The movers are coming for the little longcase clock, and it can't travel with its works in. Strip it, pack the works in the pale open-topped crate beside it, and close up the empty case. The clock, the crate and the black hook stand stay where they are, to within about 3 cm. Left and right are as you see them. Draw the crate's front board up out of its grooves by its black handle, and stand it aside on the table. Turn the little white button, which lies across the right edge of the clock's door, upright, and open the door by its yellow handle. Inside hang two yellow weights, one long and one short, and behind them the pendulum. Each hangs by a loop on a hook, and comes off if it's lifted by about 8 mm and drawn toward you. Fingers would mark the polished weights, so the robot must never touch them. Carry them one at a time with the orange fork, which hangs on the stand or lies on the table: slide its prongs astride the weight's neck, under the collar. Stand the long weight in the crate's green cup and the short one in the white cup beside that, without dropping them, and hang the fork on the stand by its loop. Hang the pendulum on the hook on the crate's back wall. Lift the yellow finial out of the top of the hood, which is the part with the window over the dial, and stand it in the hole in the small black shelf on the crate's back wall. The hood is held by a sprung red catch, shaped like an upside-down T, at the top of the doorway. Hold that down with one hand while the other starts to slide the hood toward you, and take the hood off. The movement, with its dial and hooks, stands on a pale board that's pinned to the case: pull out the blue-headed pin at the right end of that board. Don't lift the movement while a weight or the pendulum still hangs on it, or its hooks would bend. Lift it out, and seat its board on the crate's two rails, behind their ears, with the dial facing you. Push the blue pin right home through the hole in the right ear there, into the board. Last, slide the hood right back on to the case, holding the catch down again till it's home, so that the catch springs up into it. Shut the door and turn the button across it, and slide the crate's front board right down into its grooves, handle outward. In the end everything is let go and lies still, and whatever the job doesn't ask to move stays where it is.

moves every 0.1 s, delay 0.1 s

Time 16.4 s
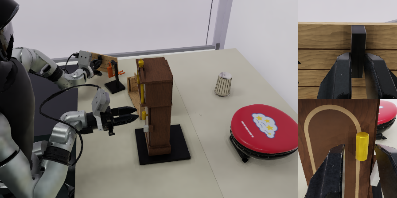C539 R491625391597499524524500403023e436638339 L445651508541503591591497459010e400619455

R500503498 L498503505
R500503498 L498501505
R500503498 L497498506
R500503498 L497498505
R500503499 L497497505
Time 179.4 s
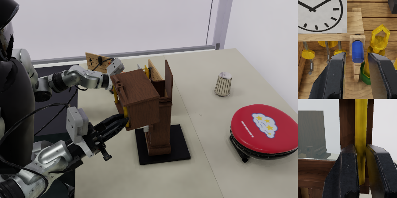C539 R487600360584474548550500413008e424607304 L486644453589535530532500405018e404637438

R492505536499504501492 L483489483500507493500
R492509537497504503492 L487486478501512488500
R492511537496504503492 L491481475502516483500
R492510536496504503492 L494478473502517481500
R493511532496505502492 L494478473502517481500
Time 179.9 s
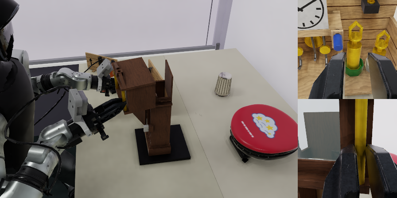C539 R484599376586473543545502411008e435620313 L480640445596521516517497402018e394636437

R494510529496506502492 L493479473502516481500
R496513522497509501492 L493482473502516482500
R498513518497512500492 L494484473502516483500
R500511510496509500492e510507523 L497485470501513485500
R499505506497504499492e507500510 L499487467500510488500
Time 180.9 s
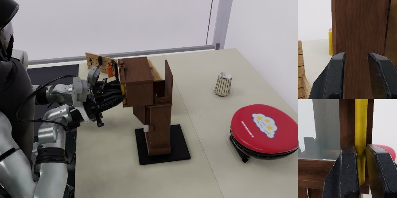C539 R483604385592476531532501405008e444628328 L482627419597482484484499401018e392639430

R498499503 L505497470499504496500
R498499503 L504498475499504497500
R498500503 L503498480498503497500
R498500503 L502498484498502498500
R498499503 L502498486
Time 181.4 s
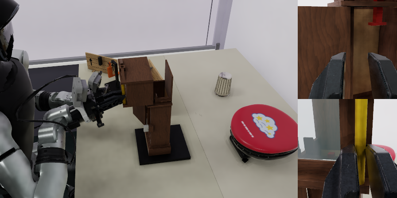C539 R483604385592476531532500405008e444628328 L484625409595476480479500402018e396641427

R498499503 L501498487499502499500
R498499503 L501500488
R498499503 L501500488499502499500
R498499503 L501499488
R498499503 L501499490
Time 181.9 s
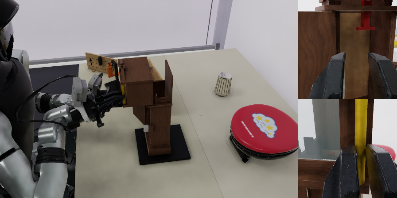C539 R483604385592476531532500405008e444628328 L485625406594475478478500403018e398641425

R498499502 L500499493
L499500495
L499500496
L499500496
L499500496
L499500496
L499500496
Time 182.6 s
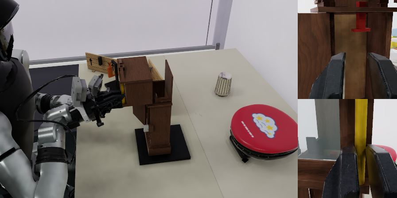C539 R483603386592476532533500406008e444628328 L485624405594474478478500403018e399642425

L499500497
L499500497
L499500498
hold
hold
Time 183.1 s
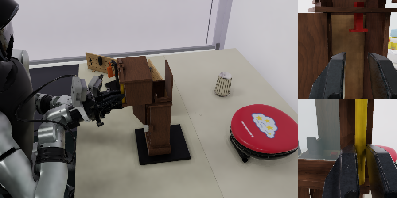C539 R483603386592475532533500406008e444628328 L485624404594474478477500403018e399642424

hold
R501503500 L502499498499500499504
R502506500 L504498497
R503507500 L505498497
R505507500 L506497497
R506504501 L507497497
R506504500 L507498497
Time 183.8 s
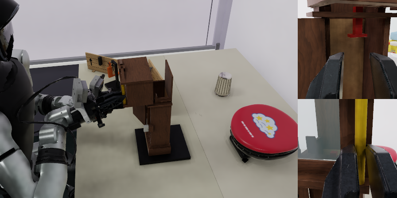C539 R484605386591475532533500406008e444628328 L487623403594472478477499403021e401642424

R507503500 L507499497
R508501500 L507499498
R509501500 L507499498
R509501500 L507499498
R509501500 L507498498
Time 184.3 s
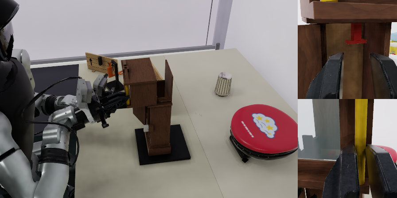C539 R486605386592475531532500405008e444628328 L490622402594473478477500403021e404642423

R508501501 L507498498499500500500
R509501501 L507498498
R509500501 L508498498
R508500501 L507498498
R505500501 L507498498
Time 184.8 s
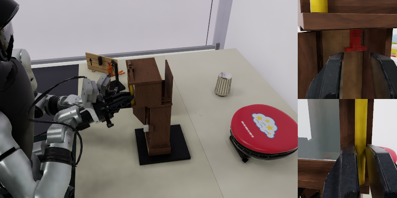C539 R489605386592475531532500405008e445628328 L493620401593472478477499403021e407642422

R503500500 L507498499500500500500
R502500500 L507498499
R502500500 L507498499
R502500500 L508497498
R502500500 L509497498
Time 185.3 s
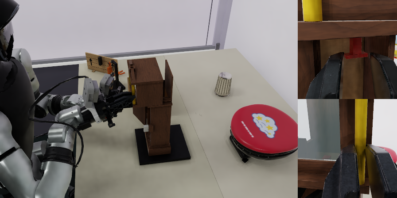C539 R490605386592475531532500405008e445627328 L495619400593472478477500403021e410642422

L508498498
L508498498
L508498498
Re504496499 L509498498
Re504495499 L509498499
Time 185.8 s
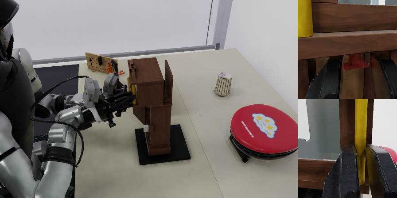C539 R490605386592475532533500405008e445627328 L499618399593472478477500403021e414641421

L509498499
L506498499
L503499499
L502502500499500500494
L501505500499500499494
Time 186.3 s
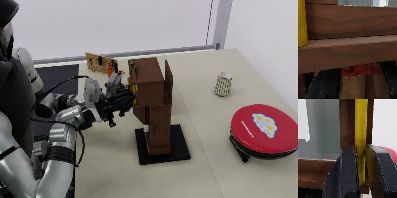C539 R490605386592475532533500405008e446626328 L501618399594473478477500403019e416641421

L501504499
L501506499
L501508498
L501508498
L501509498
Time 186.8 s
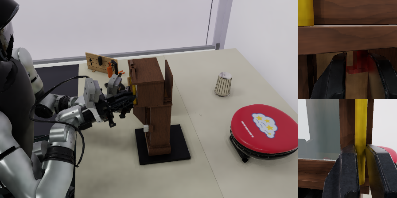C539 R490605386592475532533500405008e446626328 L501619400593470479478499402016e416641420

L501511498
L501510498
L501507498
L501505498
L501505498
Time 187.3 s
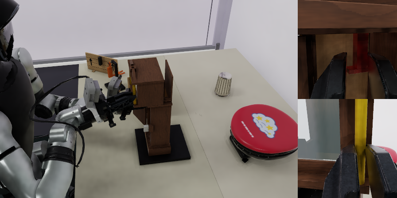C539 R490605386592475532533500405008e446626328 L501621400593469479478499402016e415641420

L501505498
L501505498
L501505498
L501505498
L501505498
R503500501 L501505498
R506501501 L501505498
R508501501 L501505498
R509500501500501500492 L501505498
R510500502 L501505499
R510500501 L501504499
R510501501 L501504499
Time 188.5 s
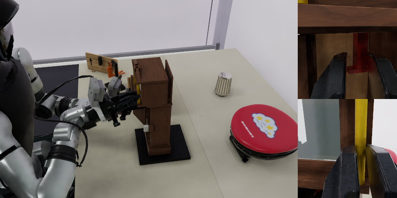C539 R494605387592475531532499405008e447626329 L501621400593469479478499402016e415641420

R510501501 L501504499
R507500501 L501504499
R504501500 L501504499
R502501500 L501504499
L501504499
